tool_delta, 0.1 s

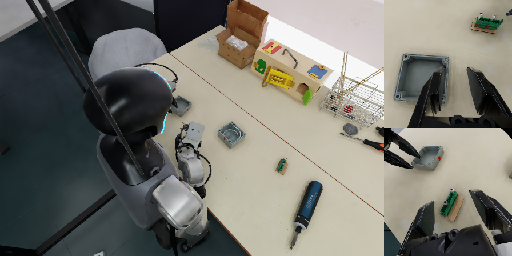R -11 671 408, 2 53 85, 100 3 -4, 55. L -76 675 540, 59 70 -41, -54 -5 -84, 31. Camera 725, 0 83 55, 100 0 0

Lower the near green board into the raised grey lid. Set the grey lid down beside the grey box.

R504492503499502497499 L498494493502497502499
